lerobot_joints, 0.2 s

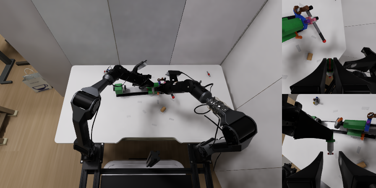R joints 27 84 -58 33 36 -8, 306 -68 233, 34 57 -75, 33 -82 -48, 29. L joints -24 113 -81 -66 55 24, 349 -30 211, 0 -83 -56, -18 -55 81, 12. Camera -126 32 1012, 46 0 -89, 0 -100 0
{"right_j1.pos": 27.2, "right_j2.pos": 84.3, "right_j3.pos": -58.4, "right_j4.pos": 33.4, "right_j5.pos": 35.9, "right_j6.pos": -8.5, "right_grip.pos": 29, "left_j1.pos": -23.9, "left_j2.pos": 113.0, "left_j3.pos": -80.7, "left_j4.pos": -66.2, "left_j5.pos": 55.3, "left_j6.pos": 23.7, "left_grip.pos": 12}

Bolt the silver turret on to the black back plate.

{"right_j1.pos": 28.5, "right_j2.pos": 87.1, "right_j3.pos": -58.3, "right_j4.pos": 34.8, "right_j5.pos": 32.9, "right_j6.pos": -9.7, "right_grip.pos": 28, "left_j1.pos": -23.9, "left_j2.pos": 113.0, "left_j3.pos": -80.7, "left_j4.pos": -66.2, "left_j5.pos": 55.3, "left_j6.pos": 23.7, "left_grip.pos": 0}
